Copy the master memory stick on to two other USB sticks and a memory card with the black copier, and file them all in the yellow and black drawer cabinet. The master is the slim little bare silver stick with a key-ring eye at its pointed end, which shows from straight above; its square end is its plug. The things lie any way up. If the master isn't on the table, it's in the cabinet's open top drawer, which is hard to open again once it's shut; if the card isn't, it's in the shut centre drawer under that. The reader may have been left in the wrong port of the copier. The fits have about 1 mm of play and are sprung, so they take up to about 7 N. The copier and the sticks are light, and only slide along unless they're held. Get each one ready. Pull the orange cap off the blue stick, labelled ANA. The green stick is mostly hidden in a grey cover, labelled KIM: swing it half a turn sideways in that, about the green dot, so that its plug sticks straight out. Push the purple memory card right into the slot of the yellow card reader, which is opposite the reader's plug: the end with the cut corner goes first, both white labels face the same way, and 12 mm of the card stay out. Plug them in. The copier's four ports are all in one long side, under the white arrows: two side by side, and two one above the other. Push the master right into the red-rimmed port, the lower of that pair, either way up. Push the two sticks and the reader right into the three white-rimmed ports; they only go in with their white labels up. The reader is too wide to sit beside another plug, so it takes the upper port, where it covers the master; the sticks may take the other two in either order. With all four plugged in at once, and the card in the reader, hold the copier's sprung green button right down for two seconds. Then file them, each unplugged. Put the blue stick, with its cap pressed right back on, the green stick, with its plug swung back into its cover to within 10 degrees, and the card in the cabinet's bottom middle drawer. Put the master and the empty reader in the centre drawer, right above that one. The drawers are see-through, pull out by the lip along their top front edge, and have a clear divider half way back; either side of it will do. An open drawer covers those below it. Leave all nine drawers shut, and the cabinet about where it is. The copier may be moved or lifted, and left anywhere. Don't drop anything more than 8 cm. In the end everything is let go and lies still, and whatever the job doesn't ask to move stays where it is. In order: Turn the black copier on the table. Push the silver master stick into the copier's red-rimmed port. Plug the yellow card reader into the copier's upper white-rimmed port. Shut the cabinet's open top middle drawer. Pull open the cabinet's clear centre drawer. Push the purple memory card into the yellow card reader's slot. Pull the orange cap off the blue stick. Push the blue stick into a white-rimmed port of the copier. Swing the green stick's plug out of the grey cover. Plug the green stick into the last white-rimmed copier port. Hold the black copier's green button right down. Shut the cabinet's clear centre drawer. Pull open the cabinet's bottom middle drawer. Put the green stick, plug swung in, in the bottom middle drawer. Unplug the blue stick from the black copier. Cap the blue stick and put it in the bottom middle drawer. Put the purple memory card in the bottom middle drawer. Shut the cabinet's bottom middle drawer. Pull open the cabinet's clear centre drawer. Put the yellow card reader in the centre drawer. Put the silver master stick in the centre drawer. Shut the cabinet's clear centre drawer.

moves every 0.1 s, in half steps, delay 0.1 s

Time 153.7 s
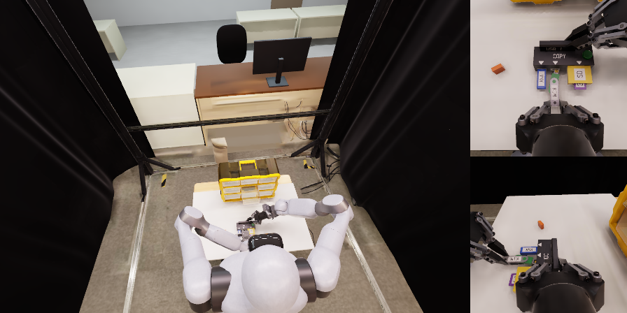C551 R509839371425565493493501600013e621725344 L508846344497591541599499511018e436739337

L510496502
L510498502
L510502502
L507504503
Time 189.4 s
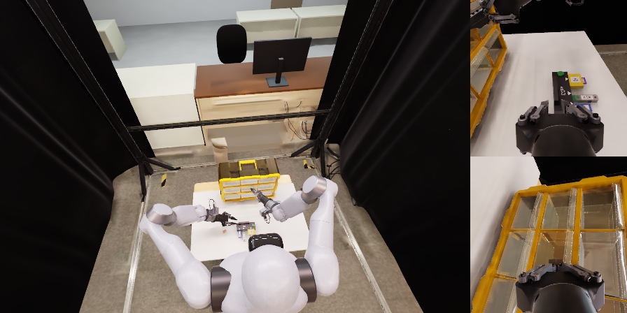C551 R520806421446534577481406528000e596697357 L498833371576565504507498400027e408710326

R506506444
R505524450496500498514
R505536450498500499508
R504560458498500499523e511558500
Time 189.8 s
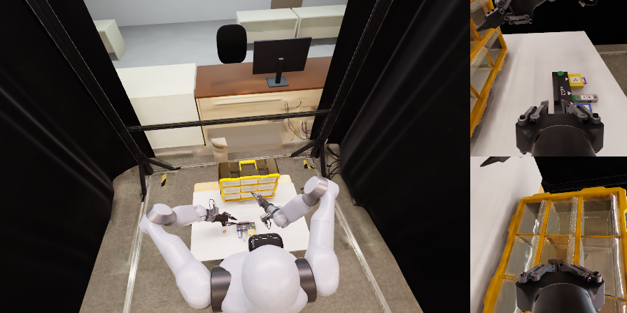C551 R521809411446534577481406528009e597700357 L498833371576565504507498400027e408710326

R504566480498500499517e506562500
R505556498500500500512
R503542499
R501530498
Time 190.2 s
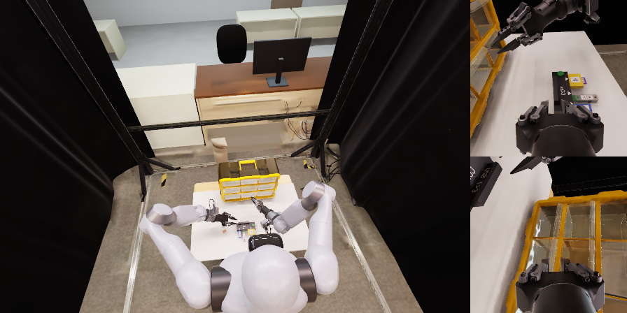C551 R522820409446535577481406529025e597709357 L498833371576565504507498400027e408710326

R497518507
R496508516
R497506518
R498506514
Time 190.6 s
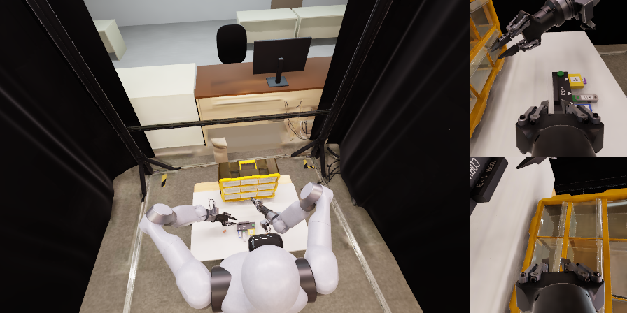C551 R521823411446534577481406529025e596712357 L498833371576565504507498400027e408710326

R499506513
R499506513
R497506512
R497504507
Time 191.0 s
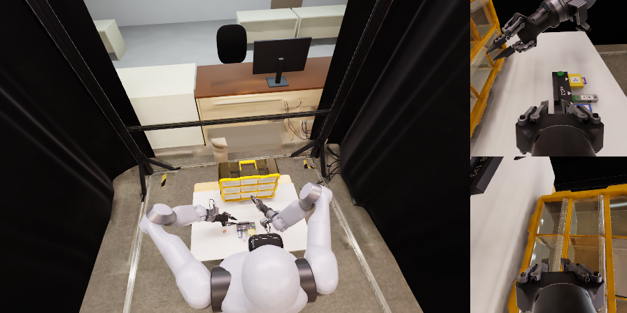C551 R521824414446534577481406528025e595713357 L498833371576565504507498400027e408710326

Re510504498
Re510504496
hold
hold
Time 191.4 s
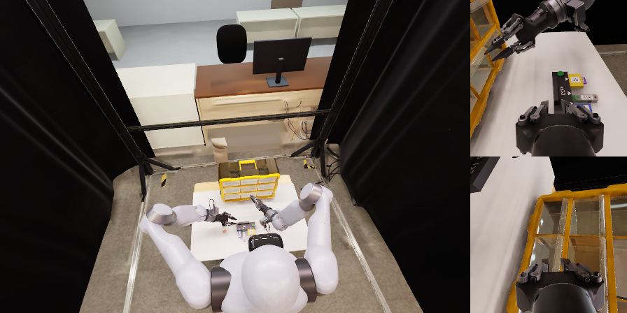C551 R521824414446534577481406528025e596713357 L498833371576565504507498400027e408710326

hold
R501502509
R502500516
R499498517
R498498516
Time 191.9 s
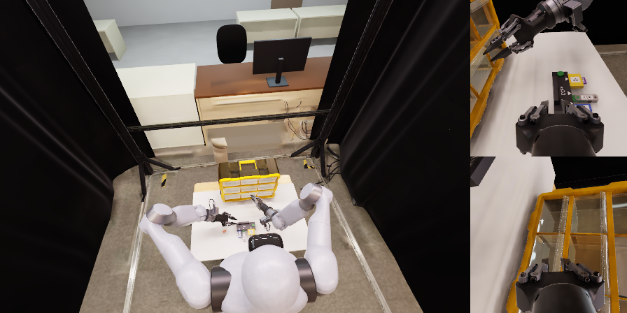C551 R521824416446535577480406529025e596713357 L498833371576565504507498400027e408710326

R496496516
R496496516
R495496517
R495496511
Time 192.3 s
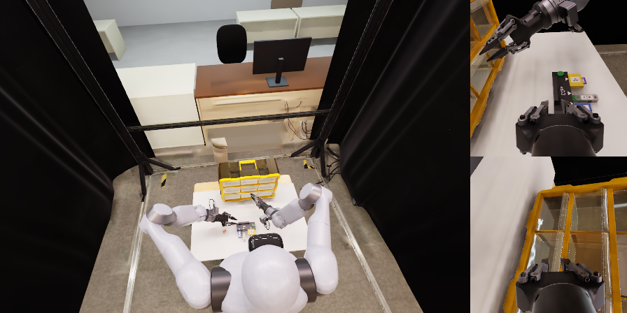C551 R521824419446535577480406529025e596713357 L498833371576565504507498400027e408710326

R498496506500500500492e508502497
R497496501500500500492e510502498
R499498502500500500494
hold
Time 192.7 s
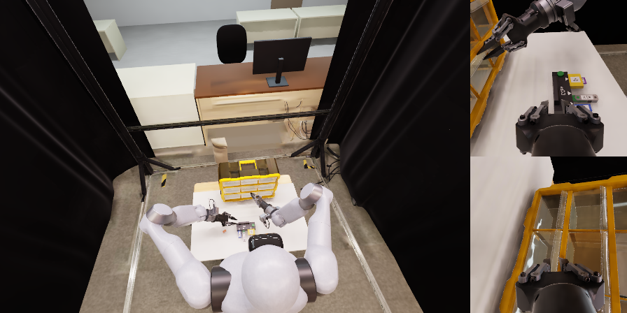C551 R521824420446535577480406529017e596713357 L498833371576565504507498400027e408710326

hold
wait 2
R499500497500500500492
R499500497500500500492
R498500499499500502494
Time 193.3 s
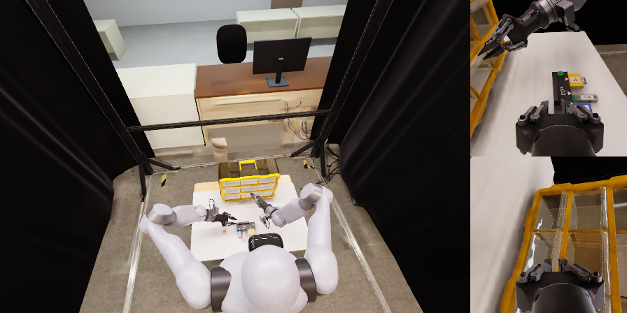C551 R521824420446535577480406529015e596714357 L498833371576565504507498400027e408710326

R498500499499500502495
R498500499500500500495
hold
hold
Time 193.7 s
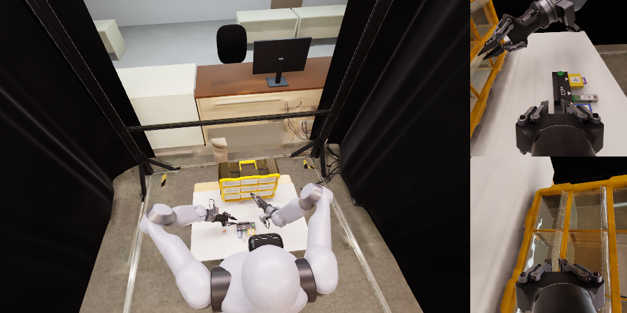C551 R521824420446535577480406529015e597714357 L498833371576565504507498400027e408710326

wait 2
R500500489
R502500479
R503500460
R504500448
R505500441
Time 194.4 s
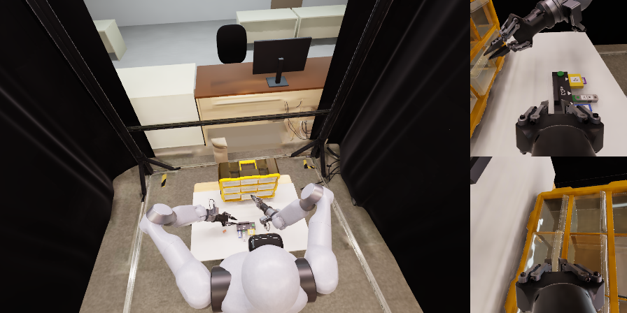C551 R521824414447535577480406529015e598714357 L498833371576565504507498400027e408710326

R506500440
R503500462e518508494
R501500466e516508494
R503500462
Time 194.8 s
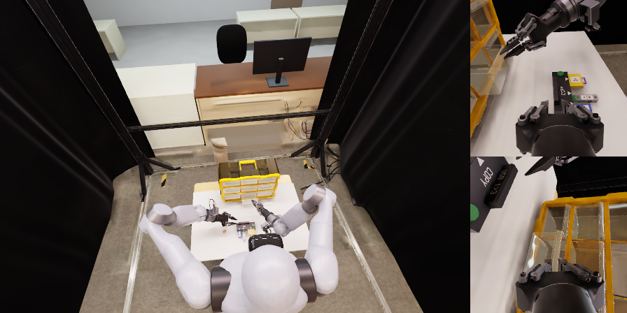C551 R522824406447535577480406529015e600715356 L498833371576565504507498400027e408710326

R503502460
R502502475
R500500478
R501500477
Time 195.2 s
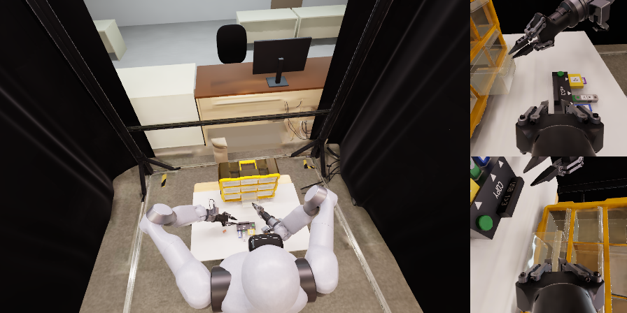C551 R523824400447535577480406528015e602716355 L498833371576565504507498400027e408710326

R501502477
R501502481e487498505
R501502481e484496506
R501500483
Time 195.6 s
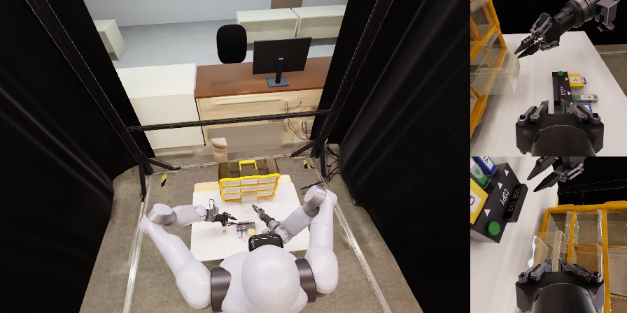C551 R523824397447534577481406528015e601717355 L498833371576565504507498400027e408710326

R501500481
R501502487
R500502494
Re490496504
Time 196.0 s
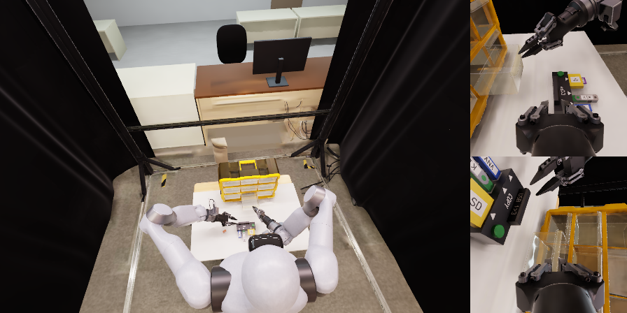C551 R523824394446535577480406528015e600717355 L498833371576565504507498400027e408710326

Re490496504
hold
hold
hold
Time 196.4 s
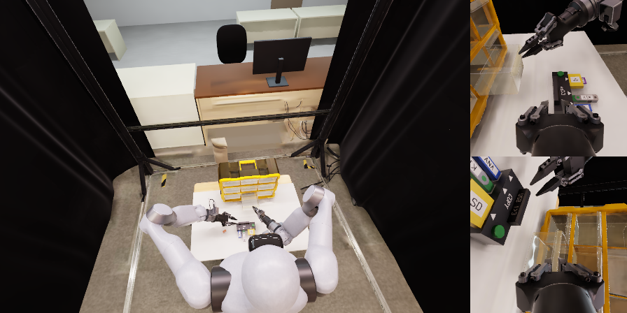C551 R523824394446534577481406528015e600716356 L498833371576565504507498400027e408710326

R499500497500500500517 L500500496
R499500497500500500517 L500502489
R502500501500500500513 L502502490
R505500504 L500502496
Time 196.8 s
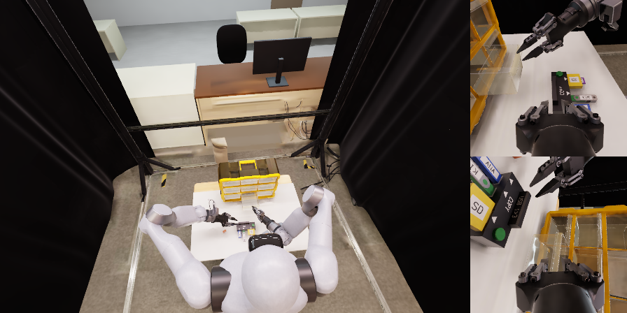C551 R523824393446535576481406529029e599717356 L498833370576565504507498400027e408710326

R506500474
R508498445
R507506447
R511508463491510505500
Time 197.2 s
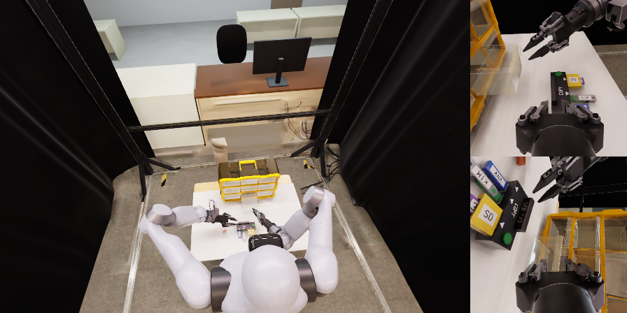C551 R523824387446534577480406528030e601718355 L498833369576564504507498400027e408710326

R515504469487520510500
R514508467481526514500e521526487
R511506472479528515500e521524487
R510504476480528516500
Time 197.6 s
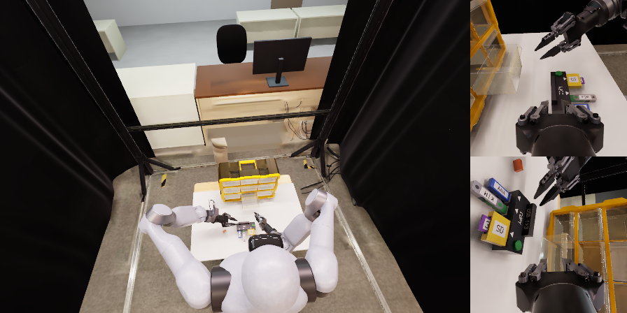C551 R527826381456540581494409541030e605724353 L498833369576565504507498400027e408710326

R512504477480528518500
R514508476478530517500
R514506478479530515500
R510504476480528516500
